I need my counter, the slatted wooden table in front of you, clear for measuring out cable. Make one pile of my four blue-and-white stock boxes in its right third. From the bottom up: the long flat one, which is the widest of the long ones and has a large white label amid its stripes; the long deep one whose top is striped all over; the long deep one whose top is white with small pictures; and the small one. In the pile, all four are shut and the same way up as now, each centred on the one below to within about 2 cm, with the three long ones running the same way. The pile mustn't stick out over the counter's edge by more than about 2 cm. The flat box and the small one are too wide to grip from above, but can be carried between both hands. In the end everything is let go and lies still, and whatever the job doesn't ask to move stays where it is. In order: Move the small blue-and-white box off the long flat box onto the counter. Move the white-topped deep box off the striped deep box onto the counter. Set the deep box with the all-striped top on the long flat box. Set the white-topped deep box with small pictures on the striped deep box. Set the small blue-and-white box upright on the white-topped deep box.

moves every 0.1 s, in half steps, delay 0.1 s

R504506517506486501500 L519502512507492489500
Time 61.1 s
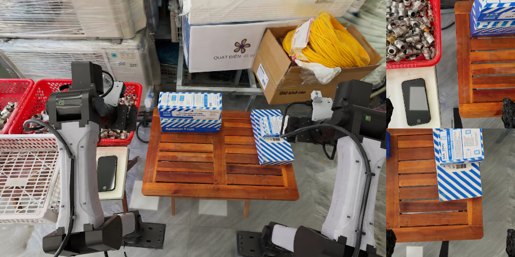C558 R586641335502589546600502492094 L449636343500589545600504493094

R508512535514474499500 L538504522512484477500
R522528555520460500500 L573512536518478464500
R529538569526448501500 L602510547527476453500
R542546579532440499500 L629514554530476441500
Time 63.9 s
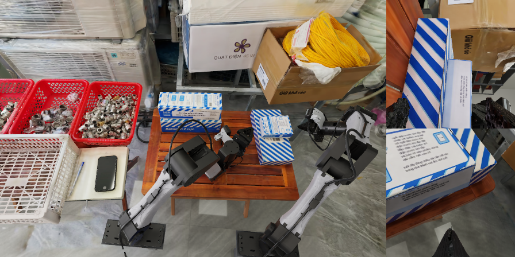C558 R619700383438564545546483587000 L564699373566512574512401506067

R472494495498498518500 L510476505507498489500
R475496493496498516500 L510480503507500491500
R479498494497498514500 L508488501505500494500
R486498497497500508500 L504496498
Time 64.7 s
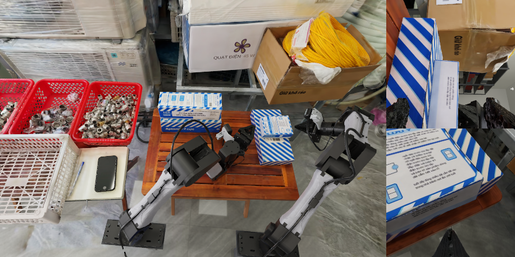C558 R616700382433559544547487587000 L565696374566506575507400502067

hold
R495486506502502496500 L502504504
R487474511507504495500 L505506507498500502500
R475474511507504495500 L507508511
R468462517511504491500 L506508515
R469454523515504488500 L506512517495500506500
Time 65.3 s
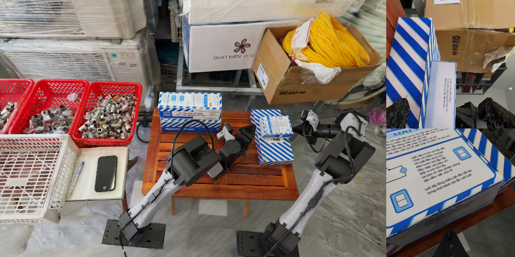C558 R611703380431559542548493588000 L567695375566504575505400501067

R467456523517504488500 L504518519495502508500
R464462520515504490500 L502520520495500508500
R460466520513502491500 L502524520493500507500
R458480516509500495500 L504524517493500507500
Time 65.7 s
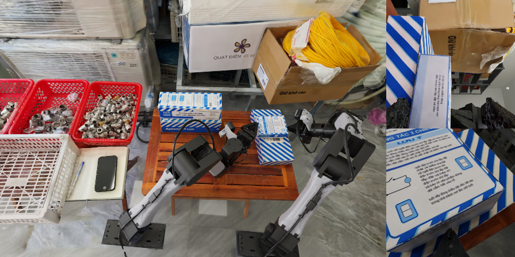C558 R604701380433560544548491587000 L569694377566503575504400500066

R457492509506496497500 L506520515495500508500
R463492506504496498500 L505516511495502506500
R477488508506498497500 L501518506495502508500
R491478511508500497500 L497518506495502508500
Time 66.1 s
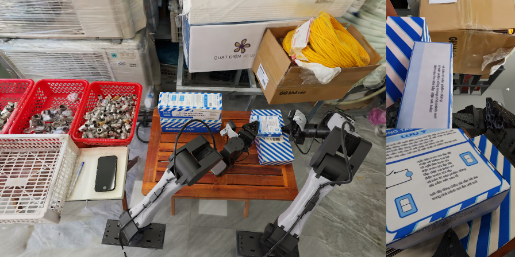C558 R599703380432560542547493588000 L570694378566503575504400500066

R499476512511500495500 L497518506495502508500
R499476512509500495500 L497516506495502508500
R499476512509500495500 L497518506495502508500
R499476512509500495500 L498514504495502506500
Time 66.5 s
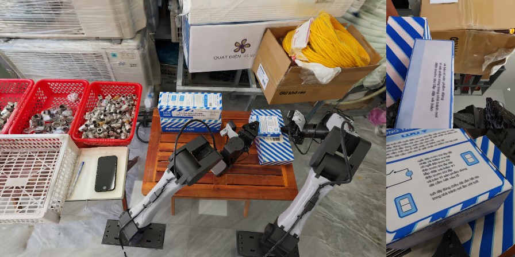C558 R599703380432560542547492588000 L570695378566504575505400501066

R501478510509500495500 L498510504
R501484506506500497500 L498504504
R502494502 L496500504
R504504500 L498498502
